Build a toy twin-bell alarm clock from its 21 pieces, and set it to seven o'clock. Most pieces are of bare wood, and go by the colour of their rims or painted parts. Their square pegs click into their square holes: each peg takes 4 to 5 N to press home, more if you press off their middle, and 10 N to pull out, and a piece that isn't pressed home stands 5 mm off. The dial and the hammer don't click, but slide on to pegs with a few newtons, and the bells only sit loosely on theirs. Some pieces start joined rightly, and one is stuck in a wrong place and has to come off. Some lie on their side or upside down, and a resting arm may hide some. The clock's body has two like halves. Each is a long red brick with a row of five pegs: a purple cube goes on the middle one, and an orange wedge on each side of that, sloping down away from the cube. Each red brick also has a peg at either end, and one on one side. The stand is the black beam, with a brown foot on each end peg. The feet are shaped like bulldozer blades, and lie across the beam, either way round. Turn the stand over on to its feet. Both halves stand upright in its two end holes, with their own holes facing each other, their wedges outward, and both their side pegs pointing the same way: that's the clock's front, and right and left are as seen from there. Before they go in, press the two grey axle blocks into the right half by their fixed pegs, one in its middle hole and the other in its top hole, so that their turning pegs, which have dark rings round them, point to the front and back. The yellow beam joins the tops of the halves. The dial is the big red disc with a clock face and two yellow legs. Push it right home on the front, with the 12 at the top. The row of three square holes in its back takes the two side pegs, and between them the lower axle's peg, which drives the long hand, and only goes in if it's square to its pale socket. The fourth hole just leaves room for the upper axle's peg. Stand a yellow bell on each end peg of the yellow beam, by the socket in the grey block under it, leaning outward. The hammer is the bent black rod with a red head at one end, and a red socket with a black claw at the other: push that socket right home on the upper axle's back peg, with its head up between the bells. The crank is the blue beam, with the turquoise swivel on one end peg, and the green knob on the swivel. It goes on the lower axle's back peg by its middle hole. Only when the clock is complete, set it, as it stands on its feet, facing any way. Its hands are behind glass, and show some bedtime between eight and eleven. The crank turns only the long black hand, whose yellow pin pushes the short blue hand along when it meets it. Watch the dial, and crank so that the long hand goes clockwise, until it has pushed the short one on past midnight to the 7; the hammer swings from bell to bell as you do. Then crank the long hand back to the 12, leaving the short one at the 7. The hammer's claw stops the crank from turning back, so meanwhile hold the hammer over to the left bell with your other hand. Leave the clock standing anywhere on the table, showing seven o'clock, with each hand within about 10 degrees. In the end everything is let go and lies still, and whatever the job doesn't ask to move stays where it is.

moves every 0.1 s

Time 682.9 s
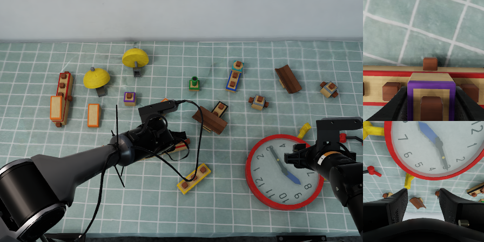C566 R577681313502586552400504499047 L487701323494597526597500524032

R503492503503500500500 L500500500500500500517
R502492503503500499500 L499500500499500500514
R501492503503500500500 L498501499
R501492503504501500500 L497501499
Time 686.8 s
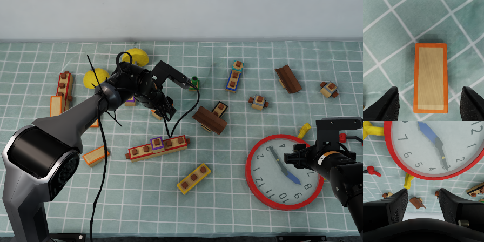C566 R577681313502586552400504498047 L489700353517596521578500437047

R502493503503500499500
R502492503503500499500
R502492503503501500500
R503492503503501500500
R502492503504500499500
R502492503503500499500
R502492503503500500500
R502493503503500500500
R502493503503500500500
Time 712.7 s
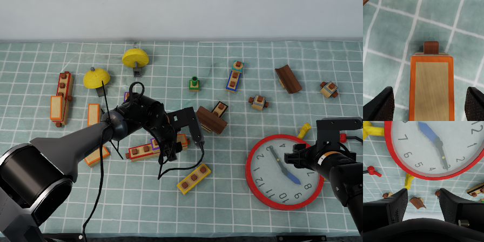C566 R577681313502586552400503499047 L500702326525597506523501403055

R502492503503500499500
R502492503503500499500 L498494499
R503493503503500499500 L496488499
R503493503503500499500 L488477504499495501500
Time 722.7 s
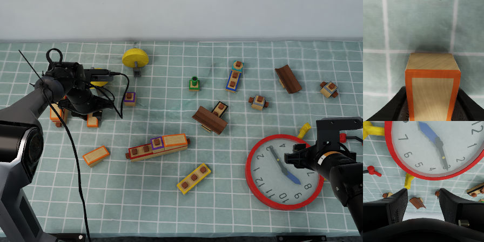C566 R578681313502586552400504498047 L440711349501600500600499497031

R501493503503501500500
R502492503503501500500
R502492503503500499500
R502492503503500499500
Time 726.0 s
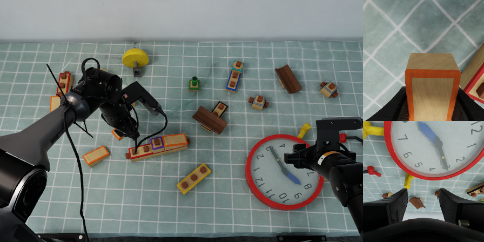C566 R577681313502586552400504498047 L467695331502600500562499421031

R502492503503500499500 L523489468501537501490
R502492503503500499500 L519492471501533501490
R502492503503501500500 L514500478501525501490
R503492503503501500500 L511506483501520501490
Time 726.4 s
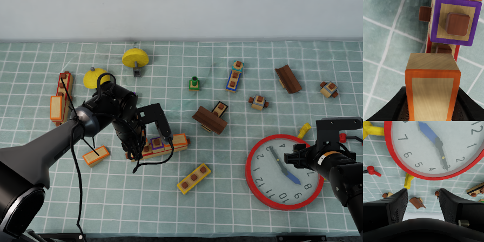C566 R577681313502586552400504498047 L474695321501600498531498405031

R502493503503500499500 L506509491501512501490
R502493503503500499500 L504509498502507500490
R502492503503501500500 L501505501502503500490
R502492503503501500500 L499503501
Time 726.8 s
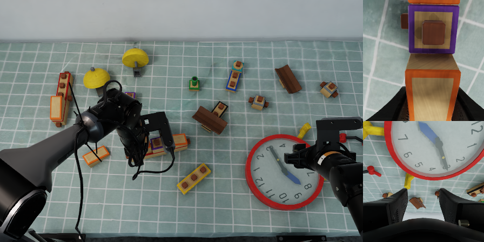C566 R577681313502586552400504498047 L476697320501600499525498403031

R502492503504500499500
R502493503503500499500
R502493503503500499500
R502493503503500499500
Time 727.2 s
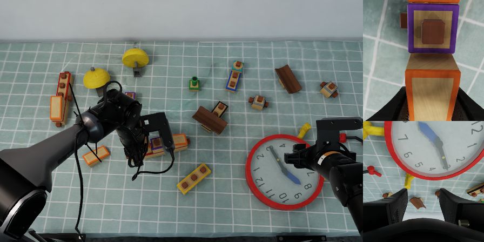C566 R577681313502586552400504498047 L476698320501600499524499403031

R502492503503500500500
R503492503503500500500
R502493503503500500500
R502492503503500499500
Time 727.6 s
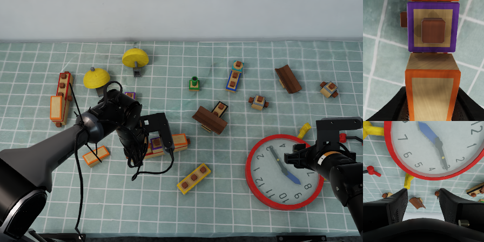C566 R577681313502586552400503498047 L475698320501600499523499403031

R502492503504501499500
R502492503504501500500
R503493503503501500500
R502493503503500499500
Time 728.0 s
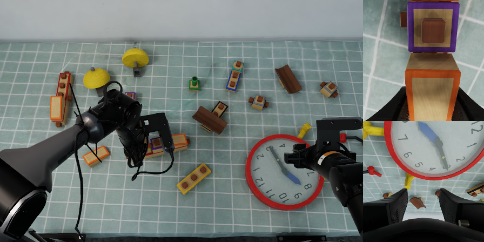C566 R577681313502586552400504499047 L475698320501600499523499403031

R502492503503500499500
R502492503503500500500
R502493503503500499500
R502493503503500499500
R501492503503500500500
R502493503503500500500
R502493502503500499500
R501492503503500499500
R501493503503500500500
R502493502503500500500
R502493502503500500500
R502493503503500500500 L502501500
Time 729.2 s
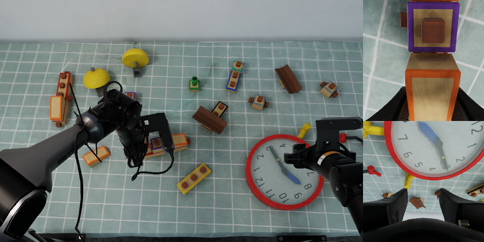C566 R577681313502586552400504498047 L475698320501600499523499403031

R503492503503500499500 L503502501
R503492503503500499500 L504502501
R502493503503500500500 L503503501
R502492503503500499500 L503504501
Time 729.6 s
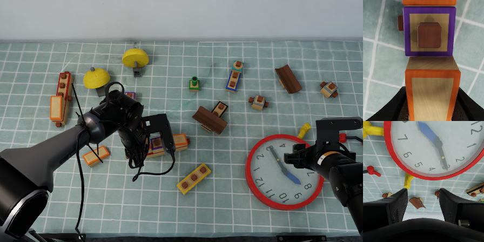C566 R577681313502586552400504498047 L476698320501600499522499403031

R502492503503500499500 L502504502
R502493503503501500500 L501503501
R503492503503501500500 L501502501
R503492503503500499500 L500502501
R502493503503500499500 L500502501
R502492503503501500500 L501502501
R502492503503501500500 L500502501
R502493503503500499500
R502493503503500499500
R502492503503500499500
R503492503503500499500
R503492503503501500500
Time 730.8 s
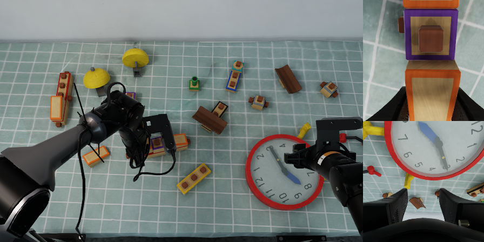C566 R577681313502586552400504498047 L477699320501600499522499403031

R502493503503500500500
R502493503503500500500
R502492503503500499500
R502492503504500499500
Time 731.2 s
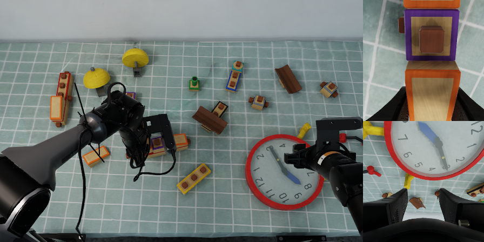C566 R577681313502586552400504498047 L477699320501600499523499403031

R502492503503501500500
R503492503503501500500
R502493503503500499500
R502493503503500499500
R502492503503501500500
R502492503503501500500
R502493503503500499500
R502493503503500499500
R502492503503500499500
R502492503503500499500
R502492503503500500500 L501501500
R503493502503501500500
R502493503503500500500 L501502500
R502492503503500499500 L501502500
R502492503503500500500 L501502500
R502493503503501500500 L501502500
R502493503503501500500 L500503500
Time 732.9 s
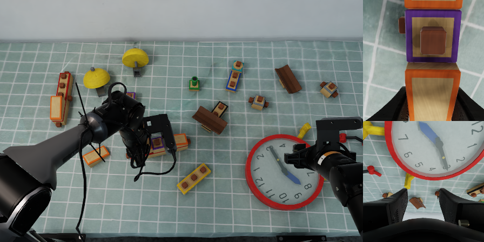C566 R577681313502586552400504498047 L477700320500600499523499403031

R502492503503501500500 L500504500
R502492503503500500500 L500505499
R502493503503500500500 L500505499
R502493503503500500500 L498511497498501502490
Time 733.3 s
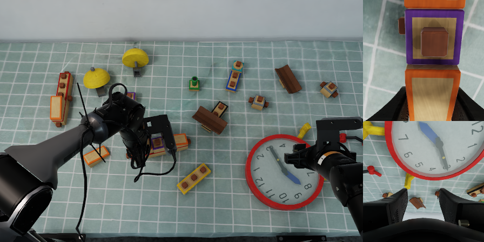C566 R577681313502586552400504498047 L477701320500600499523499403031

R502492503504501500500 L496517494496501503490
R502492503504501499500 L494521490495501504490
R502492503503501500500 L492525487493501505490
R502492503503500499500 L490529484491501506490
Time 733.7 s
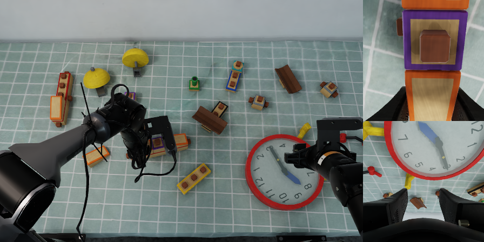C566 R578681313502586552400503499047 L477703320500600499523499403031

R502493503503500499500 L488532481490501507490
R501493503503500499500 L488530483490501507490
R502492503503500499500 L489527484492501506490
R502492503503500499500 L490527484492501506490
R503493502503500499500 L490527484491501506490
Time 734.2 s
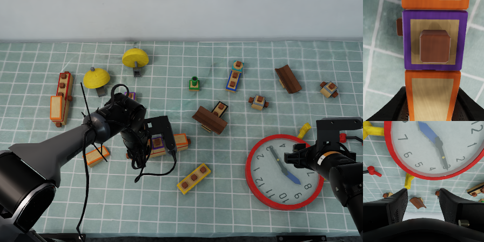C566 R577681313503585552400504499047 L477703320500600499523499403031

R502493503503500500500 L494517490495501503490
R502493503503500499500 L498506495498501501490
R502492503503500499500 L500501499500501500490
R502493502503500500500 L501498501501501499490
R502493502503500500500
R502493503503500500500
R502493503503500499500
R502492503503500499500
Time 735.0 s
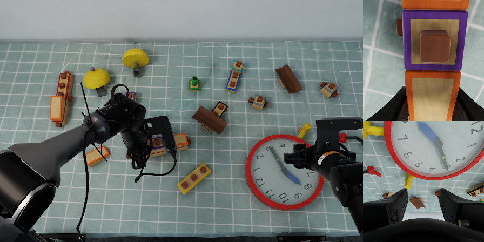C566 R577681313502586552400504499047 L477703320500600499523499403031

R502492503503500500500
R502493503503500499500
R502493503503500500500
R502492503503500500500
R502492503503500500500
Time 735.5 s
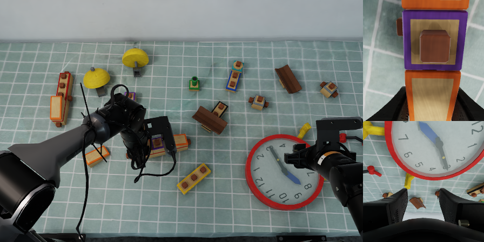C566 R577681313502586552400504498047 L476703320500600499522499402031

R502493503503500500500
R502492503503501500500
R502492503504501499500
R502492503504501499500
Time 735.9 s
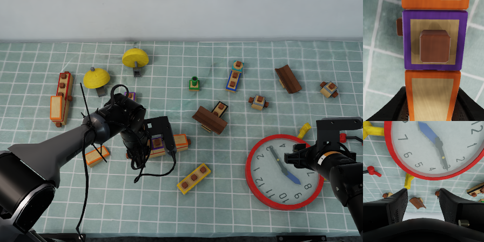C566 R577681313502586552400504499047 L476703320500600499522499402031

R502493503503500499500
R502493503503500499500
R502493502503500500500
R502493502503500500500
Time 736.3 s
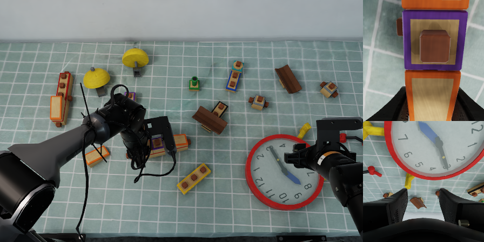C566 R578681313503585552400504499047 L476703320500600499522499402031

R502493503503500499500
R502492503503500499500
R502493502503500500500
R502493502503500500500
R502493502503500500500
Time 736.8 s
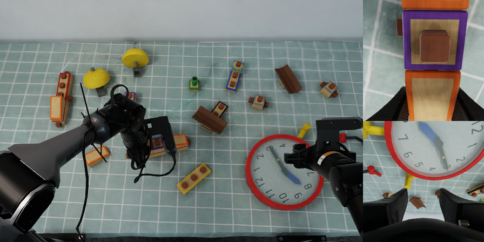C566 R577681313502585552400504498047 L476703320500600499522499402031

R502493503503500500500
R502492503503500499500
R502492503503500499500
R502493503503500500500 L498507495497500502490
R503493503503500499500 L495514491495501503490
R502492503503500499500 L492522487492501505490
R502492503503501500500 L489529482490501507490
R502493503503501500500 L486536478487500509490
R502493503503500500500 L484541475485500510490
R502492503503500499500 L484539476486500509490
R502493502503500500500 L484538476487500509490
R502493503503501500500 L485538476487500509490
R502493503503500500500 L485537476487500509490
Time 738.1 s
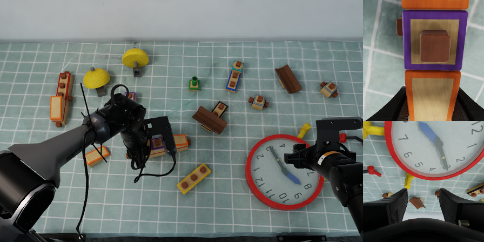C566 R577681313502586552400504498047 L476703320500600499522499402031

R502492503503500500500 L490523485491500506490
R502492503503500500500 L496509494496500502490
R502492503504501500500 L500502498499500501490
R502492503504501499500 L503495503501500499490
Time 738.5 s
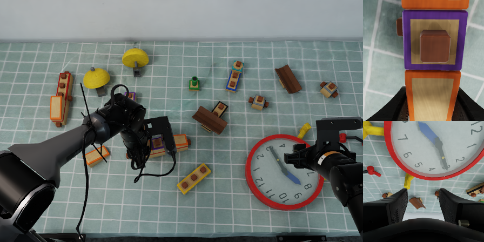C566 R577681313502586552400503498047 L476703320500600499522499402031

R502493503503501499500 L502498501
R503493503503501499500 L501500500
R502492503503500499500
R502493502503500500500
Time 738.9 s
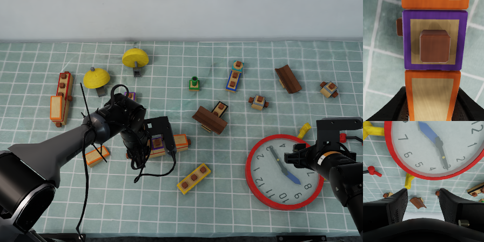C566 R578681313503585552400504499047 L476703320500600499522499402031

R502493502503500499500
R502493502503500499500
R502493503503500500500
R502493503503500500500
R501493502503500500500
R502493502503500500500
R502492503503500500500
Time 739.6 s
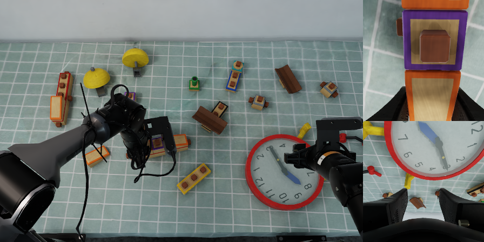C566 R577681313502586552400504498047 L477703320500600499522499402031

R502493503503500499500
R502492503503500499500
R502492503503500500500
R502493502503500500500
R502493502503500500500
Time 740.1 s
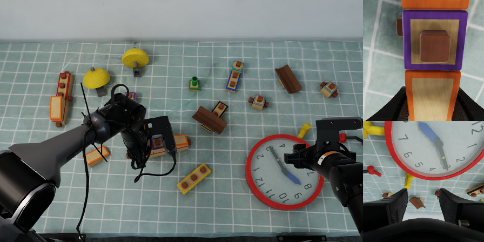C566 R577681313502586552400504498047 L477703320500600499522499402031

R502492503503501500500
R502492503503501499500
R502493503503501500500
R503493503503501499500
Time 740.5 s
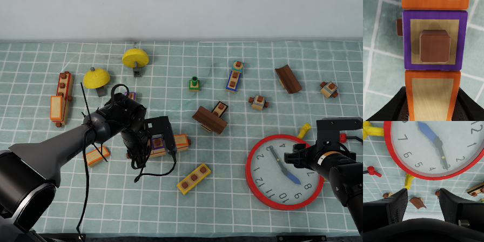C566 R577681313502586552400503499047 L477703320500600499522499402031

R502492503503500499500
R502493503503500499500
R502493503503500499500
R502493502503500499500
R502493502503500499500
R503493503503500500500 L500500500500500500525
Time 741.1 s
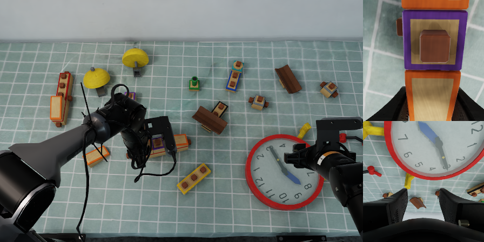C566 R577681313503585552400504499047 L477703320500600499522499402033

R503493503503500500500 L500500500500500500525
R502493502503500500500 L500500500500500500520
R502492503503500499500
R502492503503500499500 L500498501
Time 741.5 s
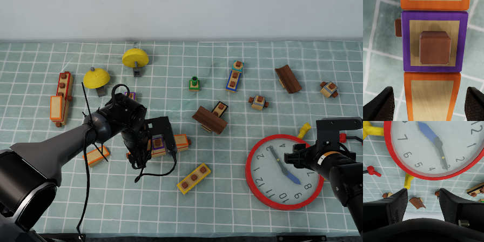C566 R577681313502586552400504498047 L477703320500600498522498402054

R502493503503500500500 L500498501
R502493503503500499500
R502492503503500499500 L500491501
R502492503503500500500 L500483502
R502493503503500500500 L498476509503492500500
R502492503503500500500 L496472516504484499500
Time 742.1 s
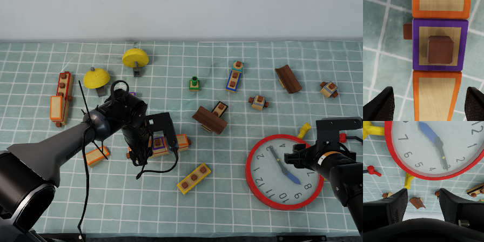C566 R577681313502586552400504498047 L478699322501600499525499403054

R502492503503501500500 L492476527506472499500
R502492503504501499500 L489481535507465498500
R502492503503501499500 L486487539508461498500
R503493503503501499500 L484492539507460497500
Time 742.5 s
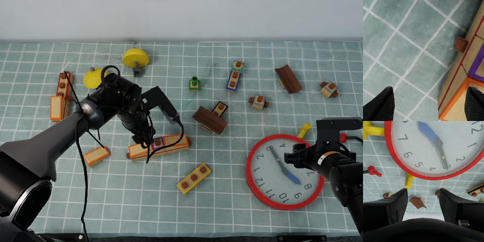C566 R578681313503585552400504499047 L477693332504600507559504419054

R502493502503500499500 L483496540507459497500
R502493502503500500500 L483497542508459496500
R502493503503500500500 L482498543508459495500
R502493503503500499500 L481498543509460494500
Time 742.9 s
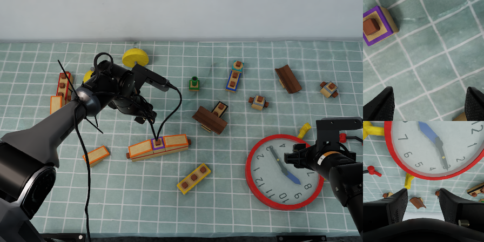C566 R577681313503585552400504499047 L472692345503599515588504454054

R502493502503500499500 L481500539508464494500
R502492503503500500500 L482502536508468494500
R502493503503500500500 L484507530506475495500
R502493502503500500500 L486512526505480497500
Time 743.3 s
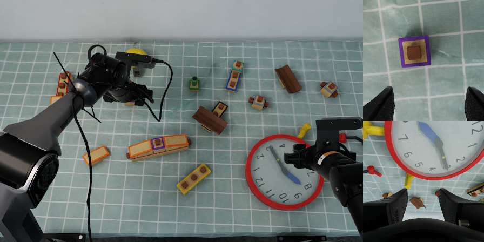C566 R577681313502585552400504498047 L468694355503597523599500486054

R502493503503500500500 L490513519504488499500
R502492503503500499500 L493512513503494500500
R502492503503500499500 L494506508502497500500
R502493503503500500500 L494502506
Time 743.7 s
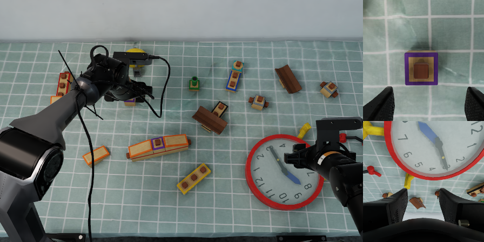C566 R577681313502586552400504498047 L467698358503597524600499493054

R503493503503500499500 L494500504
R502492503503500499500 L495500503
R502492503503501500500 L495500503
R502493503503501500500 L495499503
R502493503503500499500 L495500503
R502492503503500499500 L495500503
R502492503503500500500 L495500503
R502493503503500500500 L495500503
R502492503503500500500 L495500503
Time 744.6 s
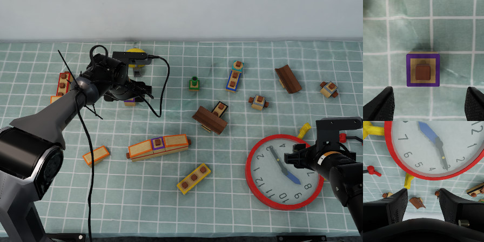C566 R577681313502586552400504498047 L467698358503597525600499494054

R502492503503500499500 L496500503
R502492503503501499500 L497500502
R502493503503501500500 L498500500
R503492503504501500500
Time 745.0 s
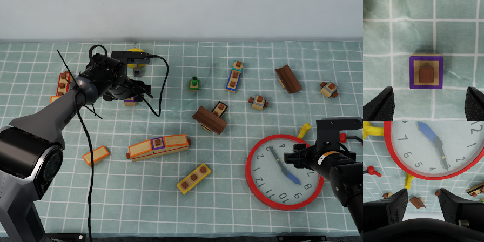C566 R577681313502586552400503499047 L467698359503597525600499494054

R502493503503500499500
R502493503503500499500
R502492503503500499500
R502492503503500499500
R502493502503500499500
R502493503503500499500
R503493503503500499500
R503493502503500500500
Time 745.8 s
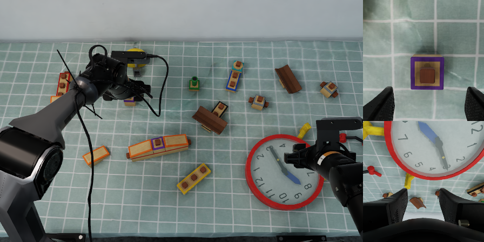C566 R577681313503585552400504499047 L466698359502597525600499494054

R502492503503500500500
R502493503503500500500
R502493503503500499500 L499503501
R502492503503500499500 L499505502
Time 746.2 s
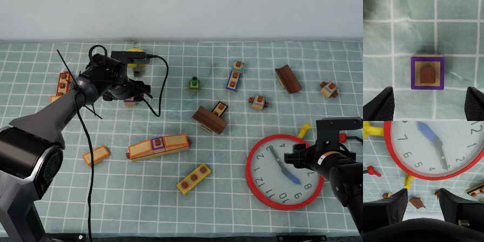C566 R577681313502586552400503498047 L466698359502597526600499494054

R502492503503500500500 L499508502
R502493503503500499500 L499511502
R502493503503500499500 L499512502
R502492503503501500500 L499509501
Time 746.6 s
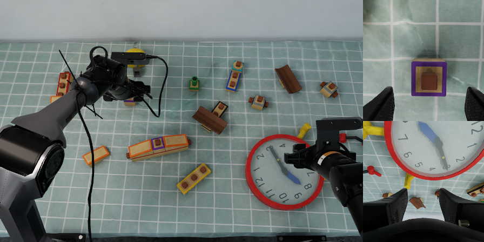C566 R577681313502586552400504498047 L466700360502597526600499495054

R503492503503501500500 L499509501
R502493503503500499500 L499510502
R502493503503500499500 L500511502
R502492503503500500500 L500512502
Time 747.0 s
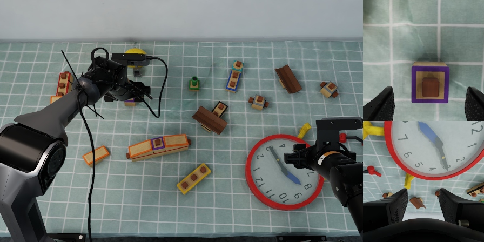C566 R577681313502586552400504498047 L466703361502597526600499495054

R502492503503500500500 L500510501
R502493503503500500500 L500510501
R502493503503501500500 L500510502
R502492503503501499500 L499511502
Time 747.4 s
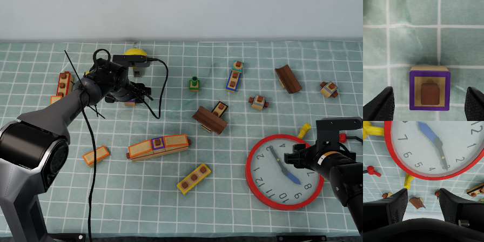C566 R577681313502586552400503498047 L466705361502597526600499495054

R502492503503501499500 L499510502
R503492503503500499500 L500509502
R503493502503500499500 L500507501
R502493502503500499500 L500505500
